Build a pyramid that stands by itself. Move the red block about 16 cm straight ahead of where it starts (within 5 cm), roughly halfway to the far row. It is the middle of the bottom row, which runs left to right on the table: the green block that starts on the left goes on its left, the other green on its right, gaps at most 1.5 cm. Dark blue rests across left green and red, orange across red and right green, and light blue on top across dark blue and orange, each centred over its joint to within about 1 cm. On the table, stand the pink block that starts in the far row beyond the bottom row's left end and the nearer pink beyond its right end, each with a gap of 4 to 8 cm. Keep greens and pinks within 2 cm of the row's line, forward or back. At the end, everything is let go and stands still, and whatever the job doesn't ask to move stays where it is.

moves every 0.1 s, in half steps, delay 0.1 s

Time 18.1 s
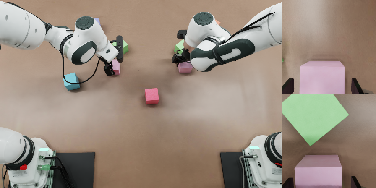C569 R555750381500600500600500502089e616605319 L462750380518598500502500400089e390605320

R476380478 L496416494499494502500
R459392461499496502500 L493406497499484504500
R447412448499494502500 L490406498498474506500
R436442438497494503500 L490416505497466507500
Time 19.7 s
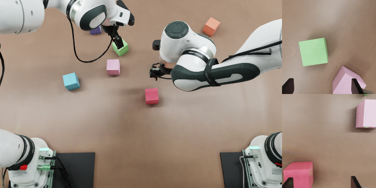C569 R525724350501600501600499507089e613595299 L466724400504600502553500415089e394604317

R433510468 L515508540496476505500
R438514477496500500500 L513506528497482503500
R441516480 L509502522499484504500
R444516483 L506500517499486504500
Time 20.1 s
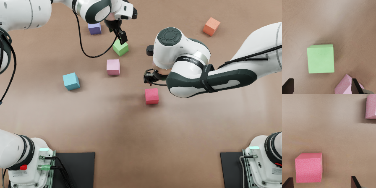C569 R519724344501600501600499507089e611596298 L468726406502600500561499421089e396608322

R447514487 L503500514499488504500
R452512491 L503500510499490504500
R456512492 L503500510499492504500
R456512492 L502502511499492504500
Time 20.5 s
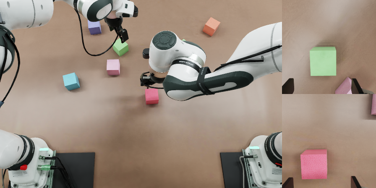C569 R516725341501600501600499508089e610597299 L469726408502600500564499423089e397610324

R455512490 L504504512501492503500
R455512490 L503504514501494503500
R458512493 L503502510501494503500
R463512497 L504500508499494502500
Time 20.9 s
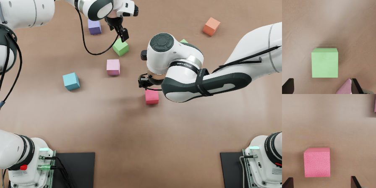C569 R514725340501600501600499508089e609597300 L469726409501600500564499423089e398611325

R468510501 L502500505499494502500
R470510501 L501498503499494502500
R470508501 L502498501499494502500
R471508502 L502498501499494502500
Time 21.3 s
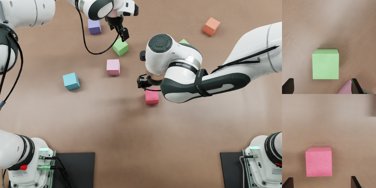C569 R513725339501600501600499508089e608598300 L469727410501600500564499423089e398612325

R478508500
R487506501
R496502500
hold
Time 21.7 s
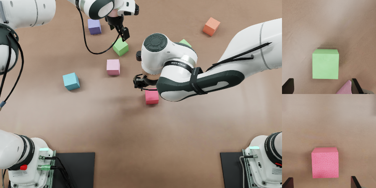C569 R509727340500600499600500507089e606600303 L469726410501600500566499425089e398612326

R505494498
R505494498
R505494498
R506494500
R506494500
R506494500
R506496500
R506496500
R506498500
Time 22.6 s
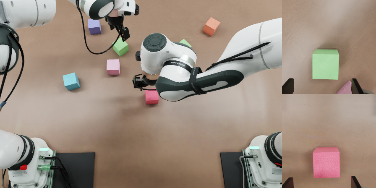C569 R509726339500600499600500507089e606600303 L469726410501600500566499425089e398612326

R506500500
R507502498
R505504498
R504504500
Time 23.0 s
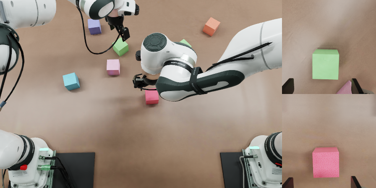C569 R509726339501600499600499507089e606600303 L469726410501600500566499425089e398612326

hold
hold
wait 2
R499530502 L498530499
R500560500 L497558497500504500500
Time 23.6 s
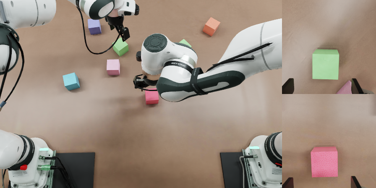C569 R510726339501600499600499507089e606600303 L469726410500600500566499425089e398612326

R498584499501498503500 L499586497
R493598497 L501598496
R487586495 L504584495
R482578496 L504570495
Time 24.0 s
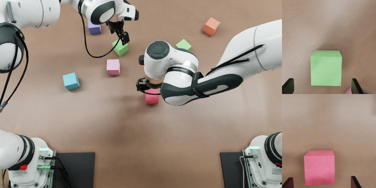C569 R512735339501600502600499508089e605601305 L468736410500600499565499424089e399616329

R481566499 L503554497
R481558499 L503542499
R481552499 L503534499
R480546501 L503530499
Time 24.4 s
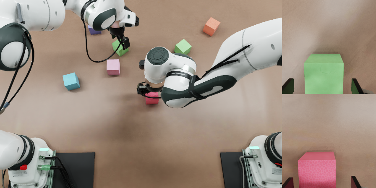C569 R512742339501600501600499508089e602604308 L469744410500600498565499424089e401619332

R482538502 L503524499
R482536502 L503524499
R482534502 L503524499
R480536501 L503524499
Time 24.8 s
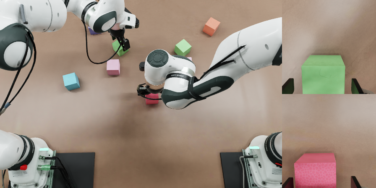C569 R512746339501600501600499508089e600606310 L469748410500600499564499424089e401621333

R480538501 L503526499
R480534501 L503520499
R480528501 L503516499
R480522503 L503510499
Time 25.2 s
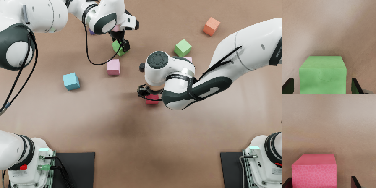C569 R512749339501600501600499508089e599607311 L468750410500600499564499424089e402622333

R480520503 L504506500
R482518504 L504506500
R484514503 L504506500
R490508503 L503506499
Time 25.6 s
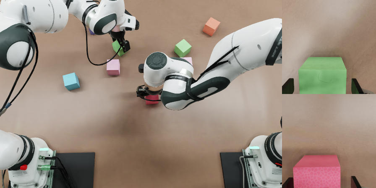C569 R511751339500600500600500508089e598608312 L469751410500600499565499424089e402622333

R495502502 L499506497
L497504497
R502494501 L497502497
R504494500
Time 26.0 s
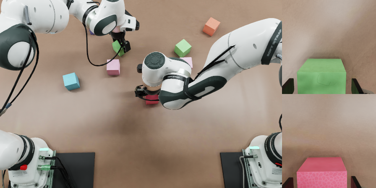C569 R509752339500600500600500508089e597610313 L469752410501600500565499424089e402623334

R504496500
R505496498 L498496499
R505496498 L498496499
R505496498 L498496499
R504496500 L498496499
R504496500 L498496499
R504496500501500498460 L498496499500500500460
R504496500501500498460 L498496499500500500460
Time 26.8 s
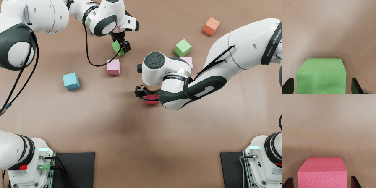C569 R509752339500600500600500508089e597610313 L469752410501600500565499424089e402623334

R504496500501500498460 L498496499500500500460
R506496500501500498460 L498496499500500500460
R506496500501500498460 L498496499500500500460
R507498498499500497460 L499498497500500500460
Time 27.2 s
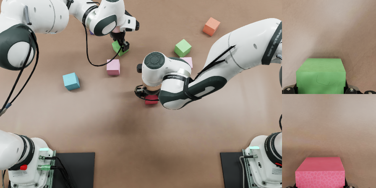C569 R509752339500600500600500508059e597610313 L469752410501600500565499424059e402622333

R505500498500500500460 L499498497500500500460
hold
hold
hold
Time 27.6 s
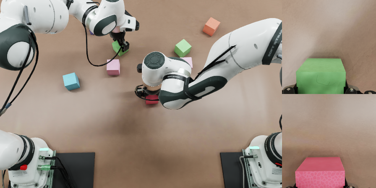C569 R510751339501600500600499508059e597610313 L469752410501600500565499424059e402622333

hold
R500474500500494500490 L500488500
R499448504499490502490 L500476500
R499440515500474500490 L500464500
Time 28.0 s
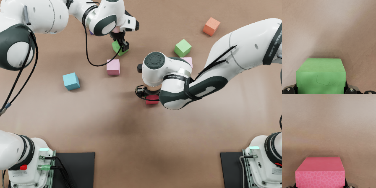C569 R510751339501600500600499508059e597609312 L469751410501600500565500424059e402622333

R500438522498458499490 L499456497
R501452532494450500490 L496448494
R498464540492446499490 L497440490
R491476546491444501490 L496436488
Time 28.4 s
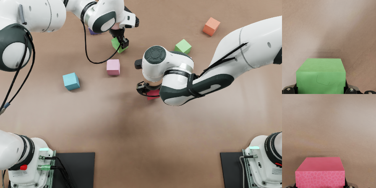C569 R511742343501600504596498527059e601605310 L469745411500600502565501424059e401619331

R484482548491444501490 L495434485
R480486548491444501490 L493436485494498500490
R477490549491444501490 L491438484493498497490
R474496552489442500490 L488440481493498497490
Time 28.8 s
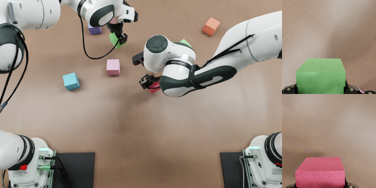C569 R512738351501600504585497552059e603605312 L467735412498600503565503424059e399614328

R473502556489442500490 L484440479493500495490
R471510560491442501490 L480448480491500495490
R471514562490442503490 L478454479491502495490
R471516562490442503490 L476464478491504495490
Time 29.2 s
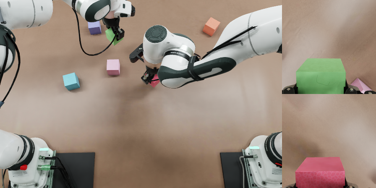C569 R512736359502600504567496574059e604607315 L463726411498600504567504426059e397610324

R471516562490442503490 L476470478491504495490
R471518562491442501490 L476478478491504495490
R471520562491442501490 L474480478491504495490
R471524562490442503490 L474486478491506495490
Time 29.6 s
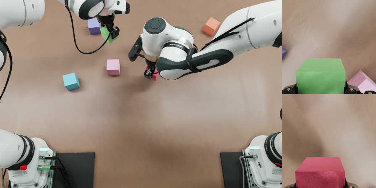C569 R512736367502600504544496590059e604610320 L458722410498600503567504426059e394606321

R471528562490444503490 L472490479491506495490
R472536558490444503490 L475494480494504493490
R473542556490444503490 L479498482494504493490
R473550543490456503490 L490500486495504492490
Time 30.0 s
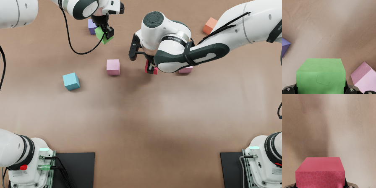C569 R511738375502600504517496598059e604615325 L452721409497600502568504426059e392604318

R474552531490468505490 L500500489495506492490
R477550521490480505490 L505498491495506492490
R477544517492484505490 L511498493495506492490
R477536517492488504490 L513496494495506492490
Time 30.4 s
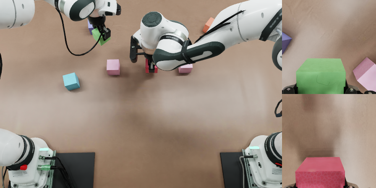C569 R511744378502600503502497600059e603620329 L449722408497600502568503426059e390603317

R477532515493490506490 L513496494496506492490
R478532513493492506490 L510498495496506492490
R478532513493494506490 L508498495496504492490
R478534513493494506490 L506498496496504492490
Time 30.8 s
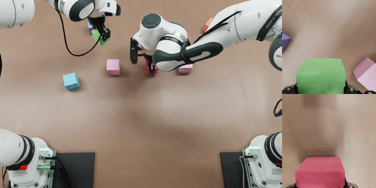C569 R511747379503600502500498600059e602622331 L448723407497600501567503426059e390603317

R477530515495494507490 L508498496496504492490
R477526515495496507490 L510496497496506492490
R477522515495496507490 L513494499496506492490
R477518515495496507490 L513494499496506492490
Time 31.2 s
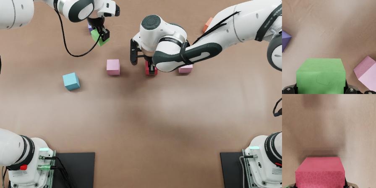C569 R511749378503600502499498600059e602623331 L448723407497600501568503426059e390603317

R479518516495496507490 L513494499496506492490
R479518516495496507490 L514494497496506492490
R482518513496496505490 L511494498496504492490
R486514508496498505490 L509496499
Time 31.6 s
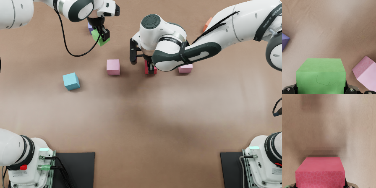C569 R509750380502600502499498600059e601624332 L448723407499600501566501425059e390603317

R490508503 L506498500
R496500499 L504500500
R500494496
R502494494
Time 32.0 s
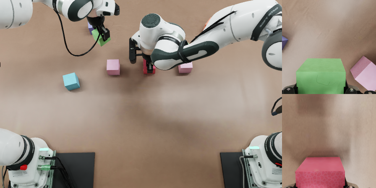C569 R508752381500600500498500600059e601627334 L449722407500600500566500425059e390602317

R502496494
R504496495
R505498498
R507498498
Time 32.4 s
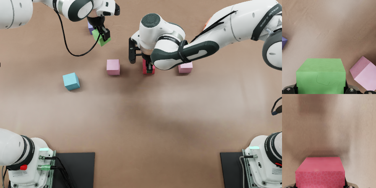C569 R507751380499600500498500600059e601627334 L449722407501600500566499425059e390602317

R507498498
R507498498
R507498498
R507498498501500498531
R507498498501500498531
R508498496501500498531
R505498498501500498523
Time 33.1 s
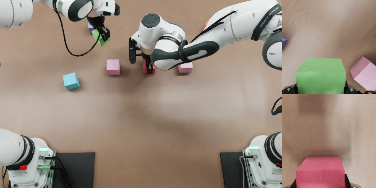C569 R507751381499600500498500600066e601627334 L449722407501600500566499425059e390602317

R505498498501500498511
R504496500
R504496500
R504496500
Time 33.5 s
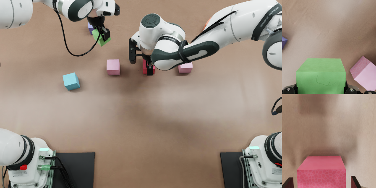C569 R508751380500600500498500600089e601627334 L449722407501600500566499425059e390602317

hold
hold
hold
hold
